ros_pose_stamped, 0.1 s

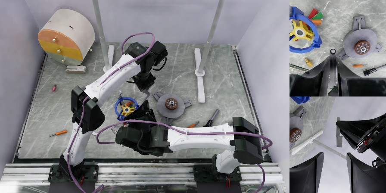R 208 4 213, 90 14 -41, 33 41 85, 44. L 315 14 191, 30 7 -95, 54 -83 11, 13. Camera -175 42 954, 51 -4 -86, -1 -100 4
right_pose: {position: {x: 0.2080, y: 0.0037, z: 0.2129}, orientation: {x: 0.422, y: 0.727, z: 0.341, w: 0.422}}
right_gripper: {position: 0.0439}
left_pose: {position: {x: 0.3150, y: 0.0143, z: 0.1911}, orientation: {x: 0.945, y: 0.288, z: 0.153, w: 0.010}}
left_gripper: {position: 0.0128}

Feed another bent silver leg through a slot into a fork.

right_pose: {position: {x: 0.2199, y: 0.0048, z: 0.2117}, orientation: {x: 0.435, y: 0.720, z: 0.348, w: 0.414}}
right_gripper: {position: 0.0447}
left_pose: {position: {x: 0.3150, y: 0.0144, z: 0.1911}, orientation: {x: 0.945, y: 0.288, z: 0.154, w: 0.010}}
left_gripper: {position: 0.0000}
